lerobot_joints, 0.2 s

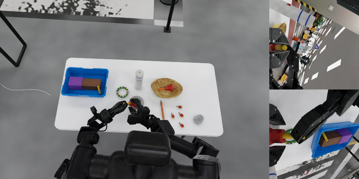R joints -22 -29 64 -126 31 55 28, 424 83 153, 60 54 -59, 75 -12 65, 49. L joints 11 25 -10 -89 48 -12 -53, 415 124 174, 60 -77 19, -77 -50 41, 14. Camera -26 35 1298, 44 3 -90, 9 -100 1
{"right_j1.pos": -21.8, "right_j2.pos": -28.7, "right_j3.pos": 64.1, "right_j4.pos": -126.3, "right_j5.pos": 30.5, "right_j6.pos": 54.7, "right_j7.pos": 27.5, "right_grip.pos": 45, "left_j1.pos": 11.2, "left_j2.pos": 25.1, "left_j3.pos": -9.8, "left_j4.pos": -88.6, "left_j5.pos": 47.8, "left_j6.pos": -11.8, "left_j7.pos": -52.5, "left_grip.pos": 13}

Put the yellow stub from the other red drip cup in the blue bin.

{"right_j1.pos": -22.9, "right_j2.pos": -27.7, "right_j3.pos": 64.7, "right_j4.pos": -124.5, "right_j5.pos": 30.5, "right_j6.pos": 54.2, "right_j7.pos": 27.8, "right_grip.pos": 46, "left_j1.pos": 11.2, "left_j2.pos": 25.1, "left_j3.pos": -9.8, "left_j4.pos": -88.6, "left_j5.pos": 47.8, "left_j6.pos": -11.8, "left_j7.pos": -52.5, "left_grip.pos": 0}
